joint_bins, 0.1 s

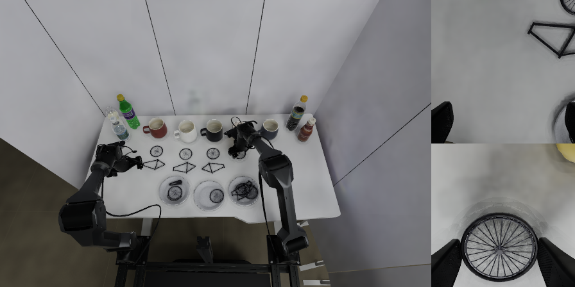R joints 17 135 -102 0 60 -17, 441 -147 28, 2 5 -100, 57 -82 -3, 67. L joints 7 85 -55 3 54 -15, 293 348 145, 15 5 -99, 31 -95 0, 99. Camera -122 -43 1077, 51 1 -86, 1 -100 -1

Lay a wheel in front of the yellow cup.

128 128 128 128 128 128 157 128 128 128 128 128 128 254
